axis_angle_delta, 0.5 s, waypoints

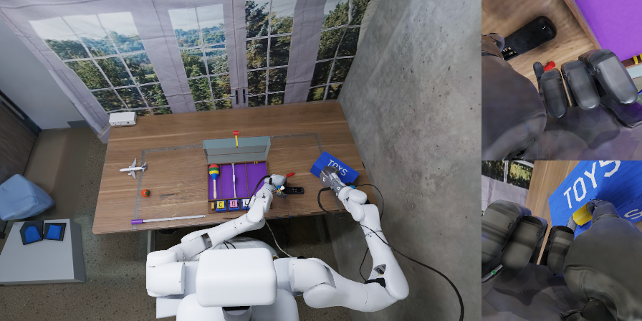R 538 -482 112, 66 -57 -49, -65 -76 0, 22, tips -43 -151 240, -41 -181 240, -15 -141 140, 8 -146 132, 23 -149 128. L 467 -237 61, 0 -24 -97, 100 0 0, 51, tips -67 131 234, -66 190 233, -27 144 136, -6 144 133, 13 147 129. Camera -112 -8 1353, 51 0 -86, 0 -100 0

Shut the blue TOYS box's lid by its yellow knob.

right position: -0.3 0.1 -0.5; rotation: 0.04 1.00 -0.03 0.6; gripper: 4.0; thumb: -0.4 0.7 0.2; index: -0.3 -0.8 0.2
left position: 1.0 -0.7 -1.5; rotation: 0.18 -0.44 -0.88 0.1; gripper: 5.4; thumb: 0.0 0.1 0.0; index: 0.0 0.0 0.0; ring: 0.0 0.0 0.0
